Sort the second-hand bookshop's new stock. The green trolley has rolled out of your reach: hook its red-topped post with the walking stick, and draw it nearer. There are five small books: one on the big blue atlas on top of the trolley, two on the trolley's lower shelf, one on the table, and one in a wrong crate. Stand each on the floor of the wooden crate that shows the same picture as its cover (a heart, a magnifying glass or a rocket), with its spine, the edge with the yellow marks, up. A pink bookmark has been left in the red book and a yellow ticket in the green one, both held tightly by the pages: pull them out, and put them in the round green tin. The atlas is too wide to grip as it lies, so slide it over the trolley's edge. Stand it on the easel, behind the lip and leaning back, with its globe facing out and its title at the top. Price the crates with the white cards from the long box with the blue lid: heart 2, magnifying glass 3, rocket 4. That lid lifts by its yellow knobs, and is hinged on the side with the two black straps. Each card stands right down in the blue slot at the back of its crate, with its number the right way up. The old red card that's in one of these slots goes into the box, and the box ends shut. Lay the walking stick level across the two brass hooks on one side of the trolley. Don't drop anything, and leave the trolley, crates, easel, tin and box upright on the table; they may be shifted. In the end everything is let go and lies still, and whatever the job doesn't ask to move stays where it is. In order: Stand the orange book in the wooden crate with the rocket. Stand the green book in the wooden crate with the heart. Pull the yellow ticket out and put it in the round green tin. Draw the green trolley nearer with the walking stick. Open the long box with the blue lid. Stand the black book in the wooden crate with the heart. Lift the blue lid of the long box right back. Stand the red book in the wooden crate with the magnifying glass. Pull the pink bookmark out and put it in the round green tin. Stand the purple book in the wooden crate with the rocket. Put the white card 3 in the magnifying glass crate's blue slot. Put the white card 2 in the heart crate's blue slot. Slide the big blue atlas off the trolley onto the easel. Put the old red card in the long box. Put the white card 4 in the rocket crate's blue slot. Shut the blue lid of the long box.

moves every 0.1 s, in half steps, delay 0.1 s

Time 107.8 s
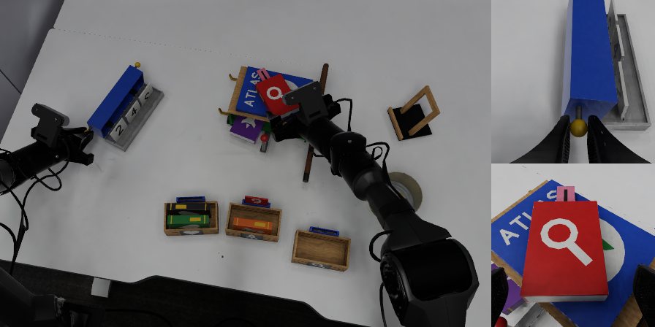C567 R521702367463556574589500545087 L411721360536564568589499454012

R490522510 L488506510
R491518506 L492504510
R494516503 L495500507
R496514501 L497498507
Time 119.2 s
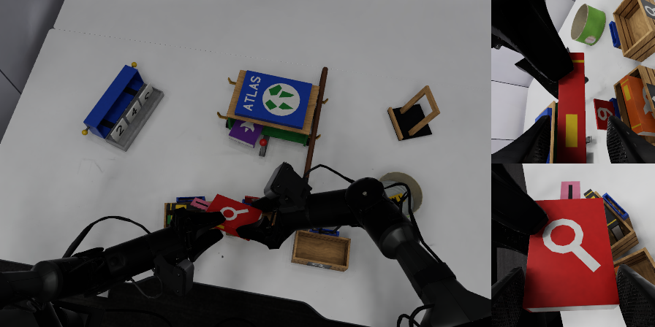C567 R500693303419558505537545581062 L489694301585533542487589456041

L509492506
L507492505
L505496503502500498460
L502498502502500500460
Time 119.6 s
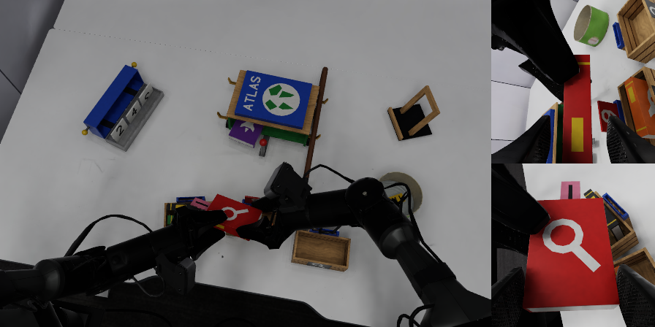C567 R500693303419558505537545581062 L490694301585532542488589457033

L502498500500500500475
L500500500500500500481
L500500500500500500481
L500500500500500500481
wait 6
R500500500500500500522
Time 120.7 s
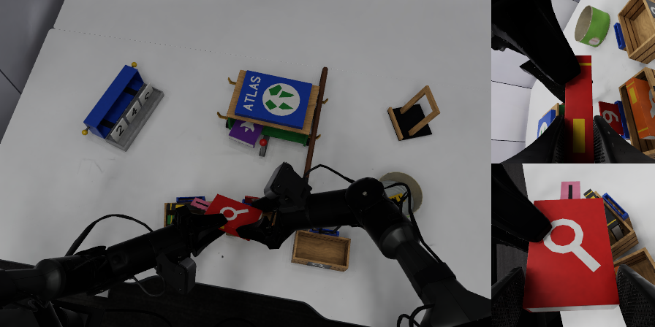C567 R500693303419558505537545581062 L490694301585532542488589457020

R500500500500500500522
R500502500500500500517
R500504500
R502504500
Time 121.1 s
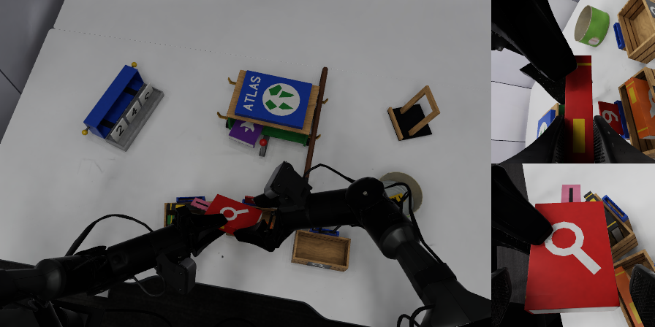C567 R500693303419558505537545581082 L490694301585532542488589457020

R502504500
R502504500
R500504500
R500504500
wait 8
R516488499
R530478498
R548464495
R562452496
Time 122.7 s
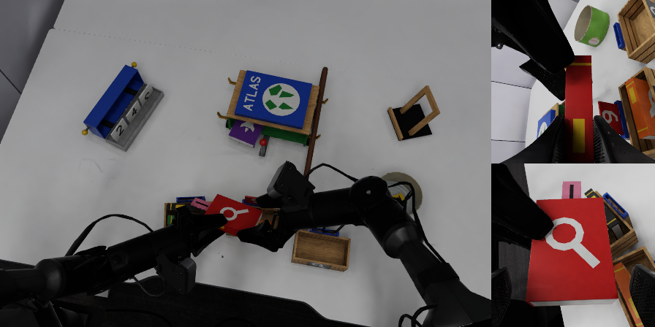C567 R502692303419558504537546581082 L490694301585532542488589457020

R546458497502500498500 L502502498500502502490
R526468499501500496500 L504504497503504506490
R496466513503500485486 L512510490509512517490
R479456526507500474486 L519514484515518526490
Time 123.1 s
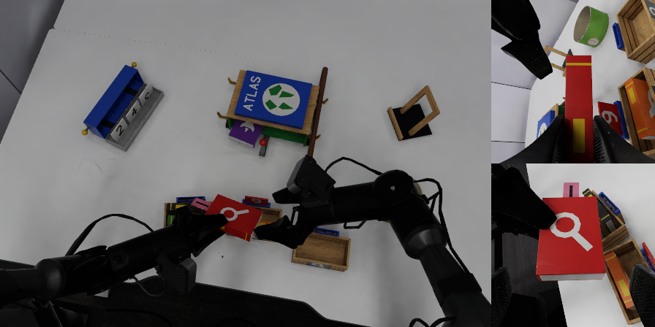C567 R508686304420559505537544582078 L490694301585533541486590458020

R464444535511504470479 L521516482518522531490
R458442538512510469485 L519514482520524531490
R466454535511512473493 L515512483517520525490
R469468528510512478491 L513510485519520527490
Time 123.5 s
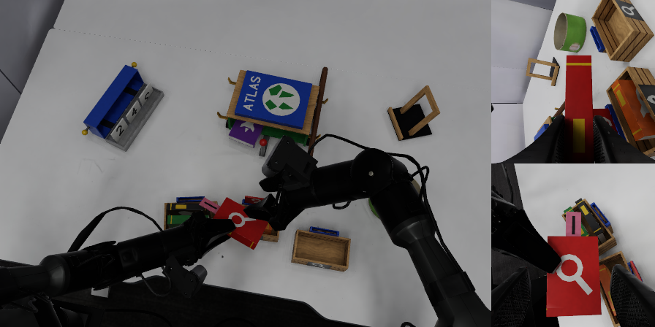C567 R502676308430571507542533584054 L493696299584542535468589468020

R469476520510512480491 L513508485524522530490
R478486514508510486500 L508506490519518523490
R490492512505508493500 L504506491521518525490
R498498511504506497500 L505504493523520526490
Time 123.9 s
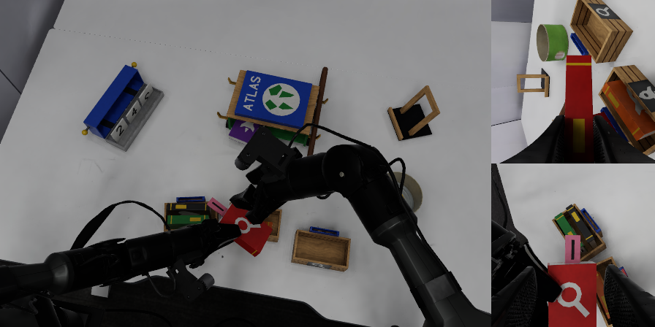C567 R497672309438577512548525584046 L495698298580551531453586480020

R500498510 L505502495528522531490
R500498510 L504500497531524533490
R500498510 L500498500531522535490
R500498508 L497494505533522534490
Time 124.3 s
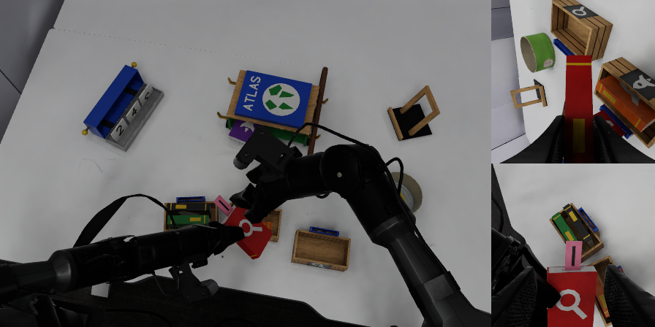C567 R498672310439578513549524584046 L496698297576558530440580496020

R499498506 L493490507535520536490
L490488512535520534490
L488486514532518531490
L488486512528514527490
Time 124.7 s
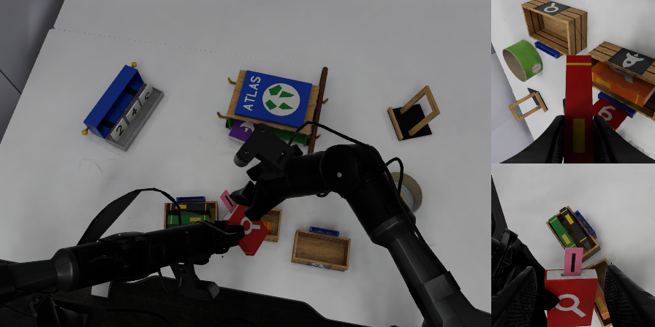C567 R498672311439578515550523583046 L496697299567567533426565518020

L490484512525512524490
L491488508517508517490
L491486508517508515490
L491486508517508515490
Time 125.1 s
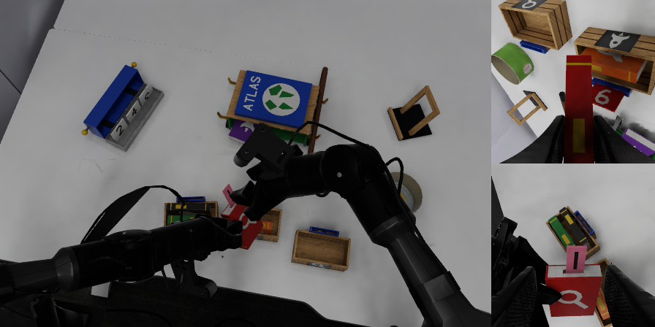C567 R498672311439578515550523583046 L495696301561571537420553530020

L493486507515508513490
L495488505512506510490
L496492501507504505490
L496494499
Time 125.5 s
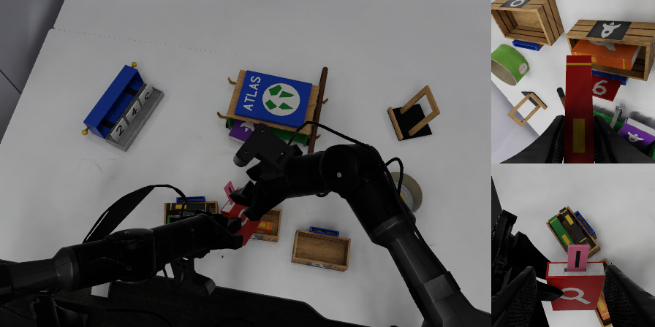C567 R498672311439578515550523583046 L494695302558572539419546535020

L496494499
L496494499
L498496498
hold
